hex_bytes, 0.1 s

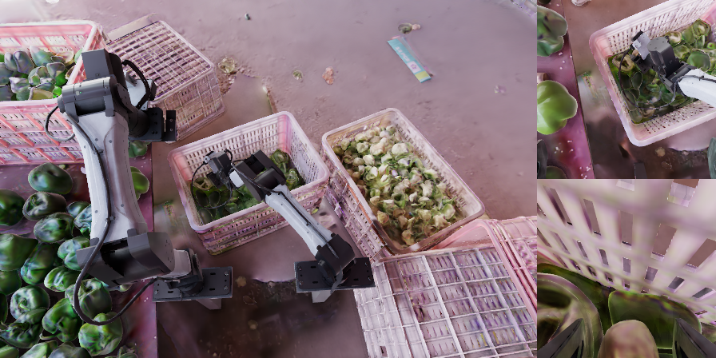R -247 1076 663, -53 69 50, 69 1 72, 54. L -278 537 444, -2 88 47, 100 1 3, 98. Camera 1202, -2 86 51, 100 2 0

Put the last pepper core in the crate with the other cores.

8238097F97F981780073A800800800800800800000
